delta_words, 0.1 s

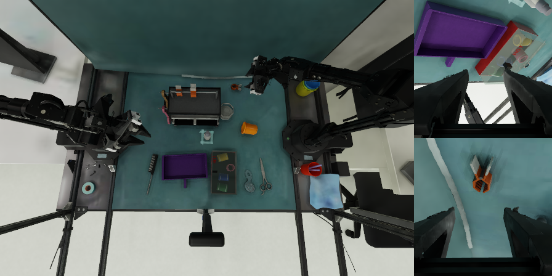R 195 677 416, -36 90 24, -10 22 -97, 46. L -216 562 118, 58 81 -9, 72 -45 53, 34. Camera 783, 1 98 21, 100 -1 0

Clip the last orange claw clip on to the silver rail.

R right 7 down 11 away 3 tipright 1 open 1 L right 0 open 1
